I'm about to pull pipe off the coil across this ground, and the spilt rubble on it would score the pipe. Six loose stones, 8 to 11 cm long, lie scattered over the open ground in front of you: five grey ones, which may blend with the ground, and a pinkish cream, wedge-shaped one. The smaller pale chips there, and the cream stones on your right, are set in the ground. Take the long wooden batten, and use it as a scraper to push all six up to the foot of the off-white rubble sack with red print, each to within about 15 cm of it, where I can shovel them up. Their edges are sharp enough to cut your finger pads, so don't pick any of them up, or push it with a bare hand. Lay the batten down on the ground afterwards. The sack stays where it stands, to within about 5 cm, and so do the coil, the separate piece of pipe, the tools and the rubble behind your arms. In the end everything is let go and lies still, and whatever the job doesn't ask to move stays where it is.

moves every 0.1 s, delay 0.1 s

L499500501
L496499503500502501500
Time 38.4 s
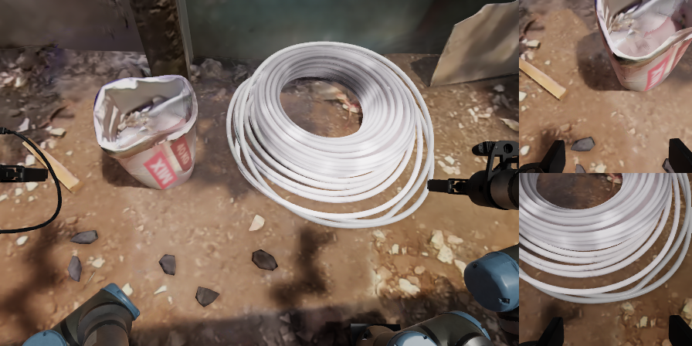C562 R627665332501589547600500499088 L381666332502588547600499497088

L492499507499505503500
L487497512498509504500
L483497516497511505500
L478498520497513506500
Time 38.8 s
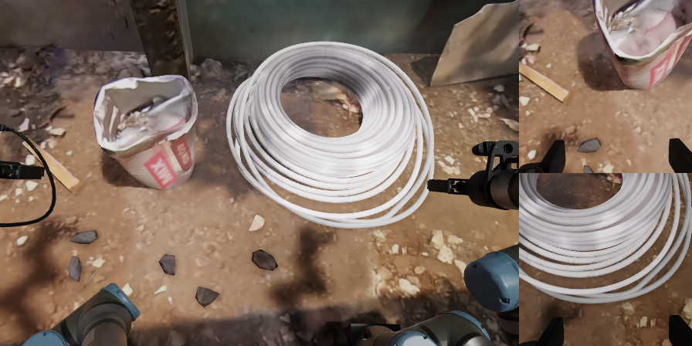C562 R627665332501589547600500499088 L377666335503589545599502490088

L474499523497515507500
L470500528497518508500
L468502531496521509500
L465506534496523509500
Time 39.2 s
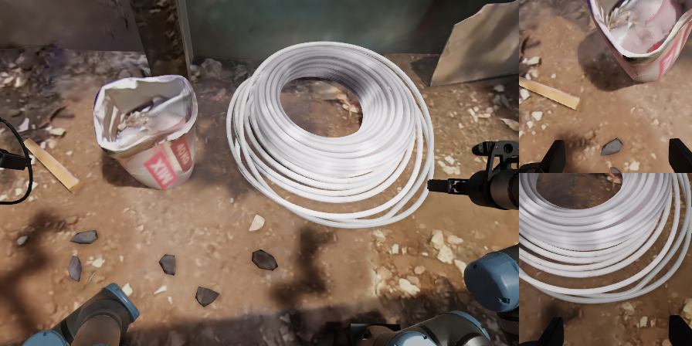C562 R627665332501589547600500499088 L368665343503591541595510470088

L462509537495524510500
L459513540495525509500
L457517542495527510500
L456521543495528509500
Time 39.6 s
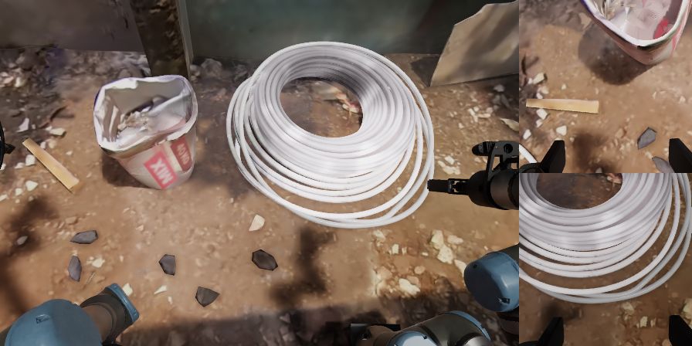C562 R627665332501589547600500499088 L353669356504594534579517442088

L455526545495529509500
L456531546494529508500
L456537547494530508500
L457541546494531508500
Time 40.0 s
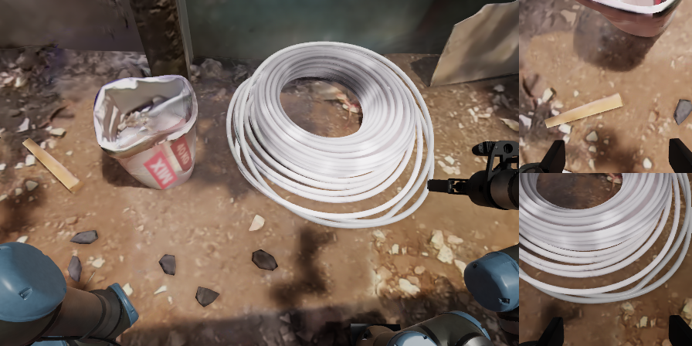C562 R627665332501589547600500499088 L337679372505597525551519416088

L458546545494531507500
L460550543494531506500
L462553542495530505500
L464555539495529505500
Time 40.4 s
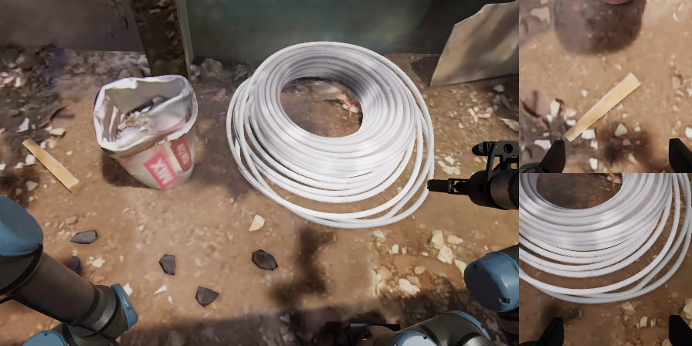C562 R627665332501589547600500499088 L321696388504599516513515402088

L467557536495528504500
L470557533495527504500
L473557530495526503500
L477555527495524503500
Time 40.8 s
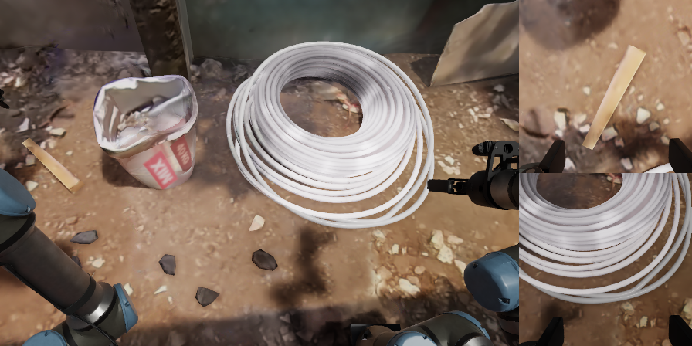C562 R627665332501589547600500499088 L309716400504600508477509403088

L480553523496523502500
L483549520496520501500
L485544517497518501500
L488537514497515501500
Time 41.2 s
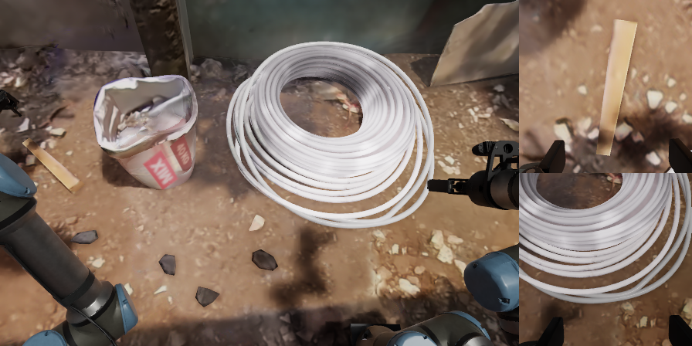C562 R627665332501589547600500499088 L302735408503600502451503413088

L492531510498512501500
L494523507498508500500
L497515505499505500500
L498507503
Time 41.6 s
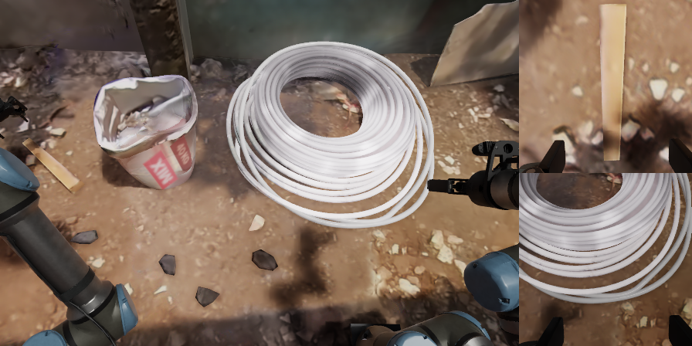C562 R627665332501589547600500499088 L298745411502600499440500420088

L500502501
hold
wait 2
L500516501
L501553501
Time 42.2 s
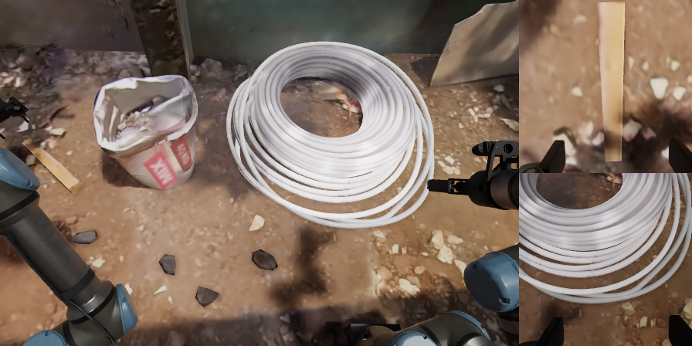C562 R627665332501589547600500499088 L298747412502600499438500421088

L505598497
L512624489
L516618483
L515583484
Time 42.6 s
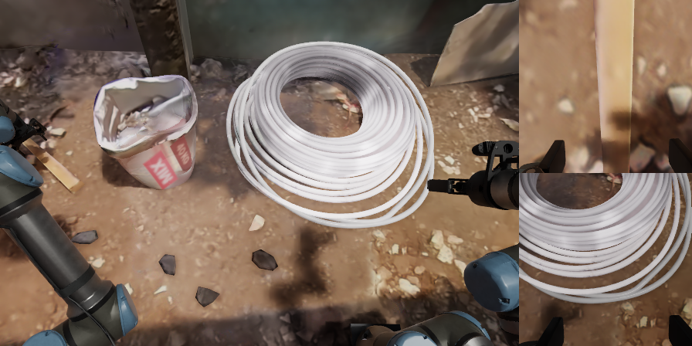C562 R627665332501589547600500499088 L300780410502600499438500421088

L508540491
L503511497
hold
hold
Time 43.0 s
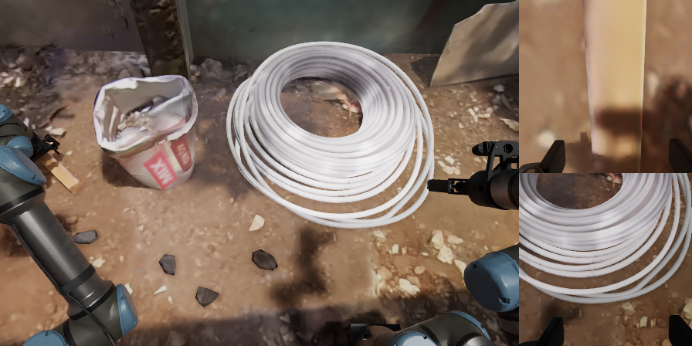C562 R627665332501589547600500499088 L303795407502600499438500421088

hold
L493501506
L478502518
L472501523
L481500514
L494500503
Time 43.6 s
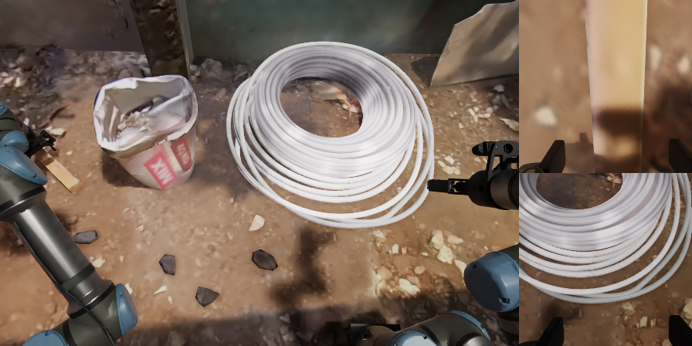C562 R627665332501589547600500499088 L297796413502600499438500421088

hold
hold
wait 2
L502504498501500501485
L505509496500500501485
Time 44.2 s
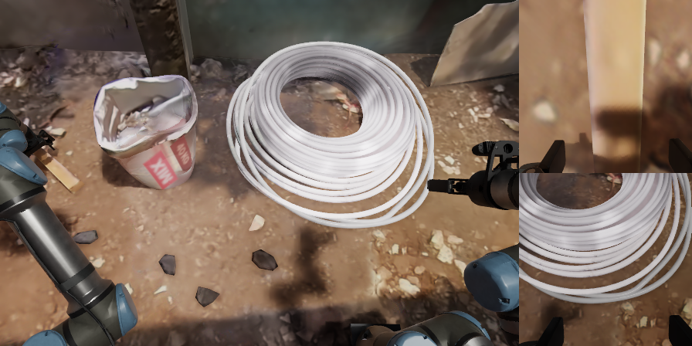C562 R627665332501589547600500499088 L296796413502600499438500421088

L506511495500500500485
L504505499500500500460
L502503499500500500460
L500501500500500500460
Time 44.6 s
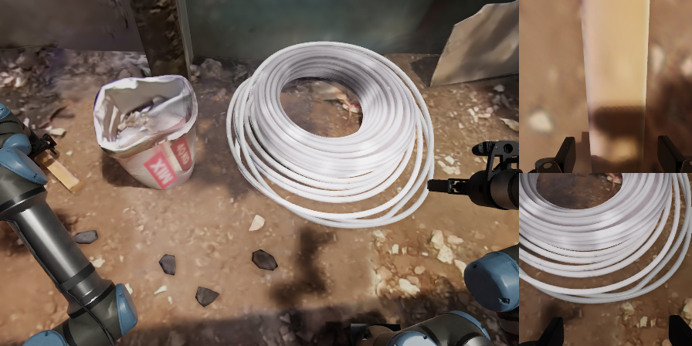C562 R627665332501589547600500499088 L298799411502600499438500421066

L501501500500500500460
L501501500500500500460
L501501500500500500460
L501501500500500500460
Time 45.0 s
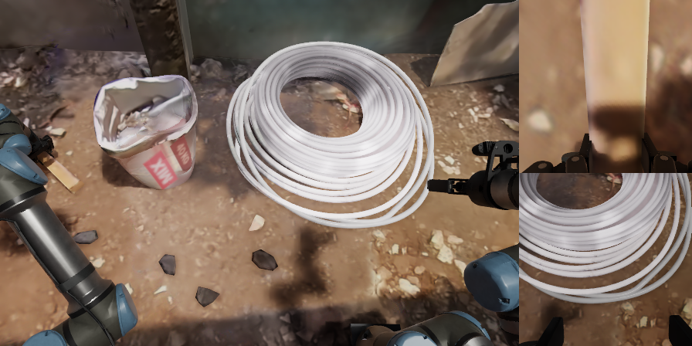C562 R627665332501589547600500499088 L297799411501600499438500421042

L501501500500500500460
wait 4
L501495500
L501489500
L501483500
L500479501
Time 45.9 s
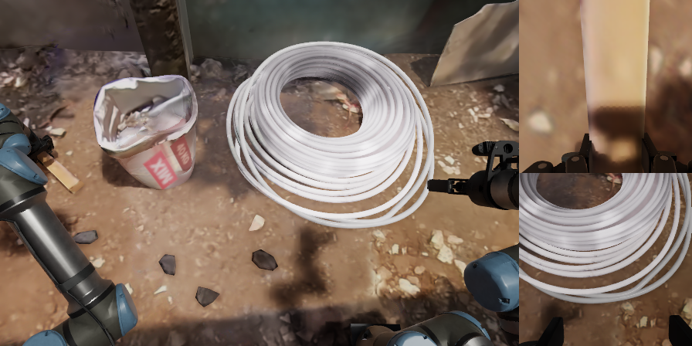C562 R627665332501589547600500499088 L298798411502600498438500421042

L500479501
L500480501
L500480502
L500479502
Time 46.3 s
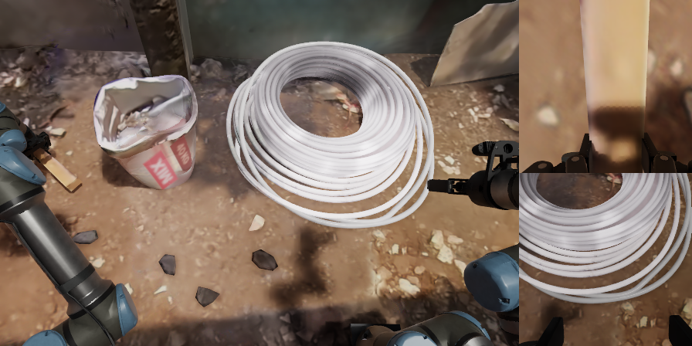C562 R627665332501589547600500499088 L298792411502600498438500421042

L499483502
L499488502
L499494502
L499495502
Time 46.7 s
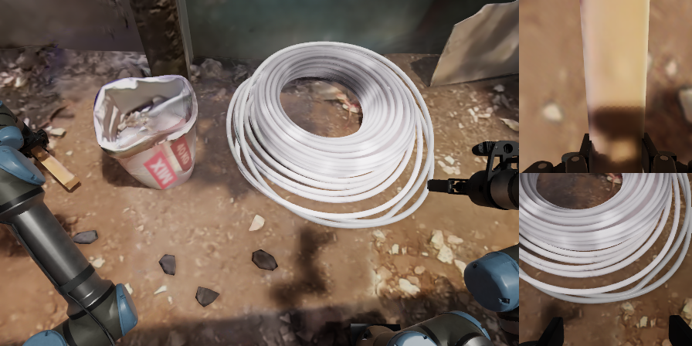C562 R627665332501589547600500499088 L298788411502600498438500421042

L499495502
L499495502
L499496501
L500498501
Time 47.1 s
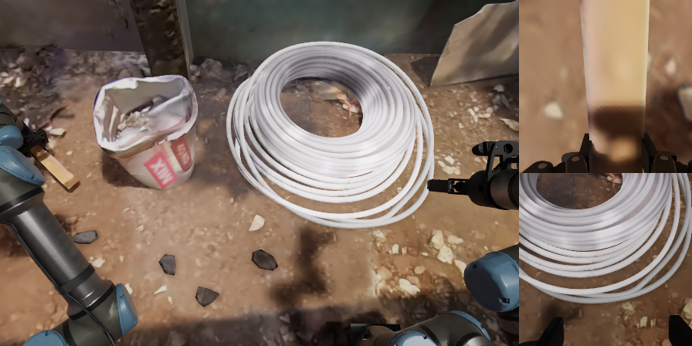C562 R627665332501589547600500499088 L298787411502600499438500421042

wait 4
L499500497
L498499490500502500490
L496499479500503500490
L495498467500505500490
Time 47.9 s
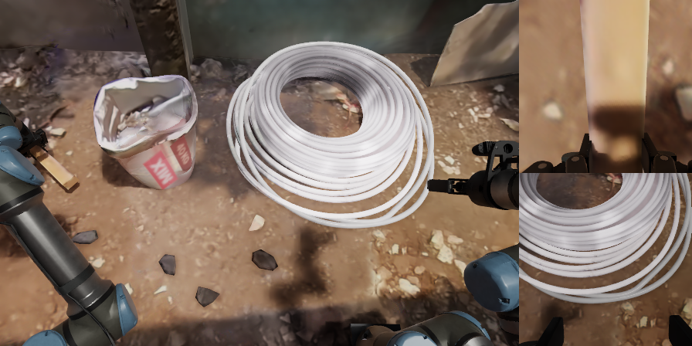C562 R627665332501589547600500499088 L297786410501600499437500422042

L495498457500506500490
L496497447500507499490
L498497439500508499490
L503497431500509500490
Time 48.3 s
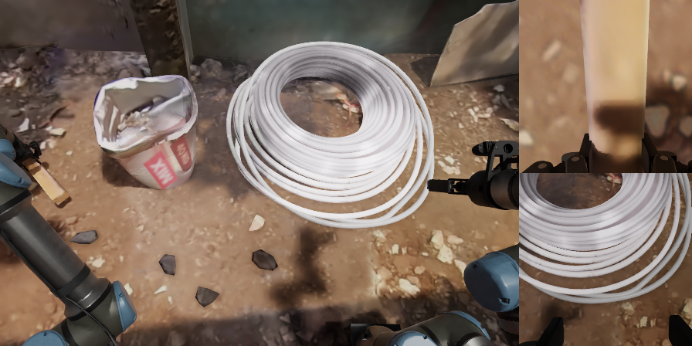C562 R627665332501589547600500499088 L296785393502600499432500427042

L508497426500510500490
L514498421500510500490
L519498420500510500490
L526498420500510500490
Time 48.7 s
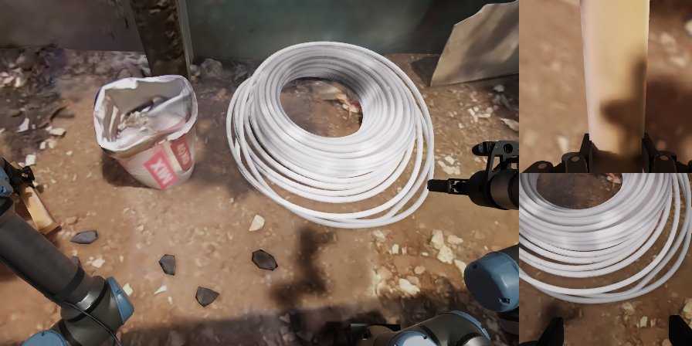C562 R627665332501589547600500499088 L300784367502600499423500436042

L531499420500510500490
L535499423500510500490
L538500429500510500490
L539500435500509500490
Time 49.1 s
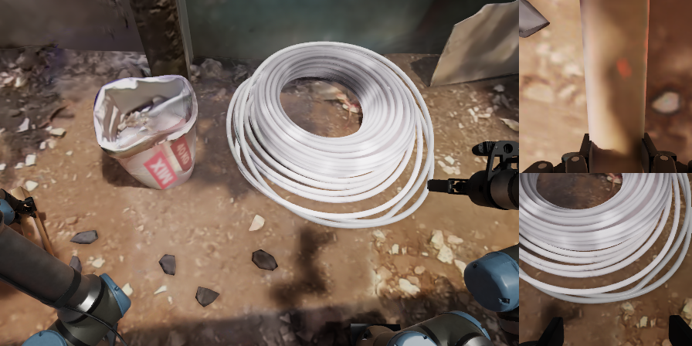C562 R627665332501589547600500499088 L312783338501600499415500447042

L539501442500508500490
L536502450500507500490
L531502461500506500490
L524502471500504500490
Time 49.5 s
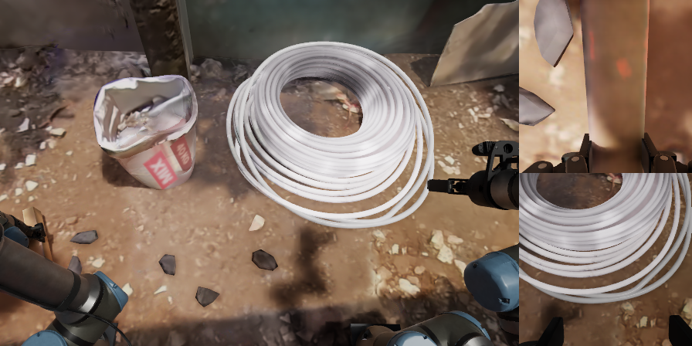C562 R627665332501589547600500499088 L326783319501600499410500455042

L515501482
L507501492
L502501498
hold
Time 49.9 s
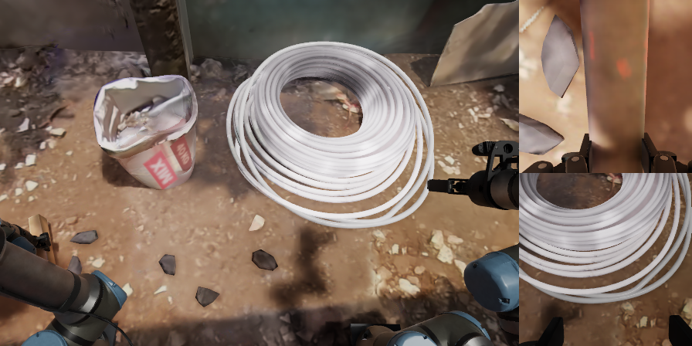C562 R627665332501589547600500499088 L331783313501600499409500458042

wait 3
L501507499
L501512499
L501517500
L500517500
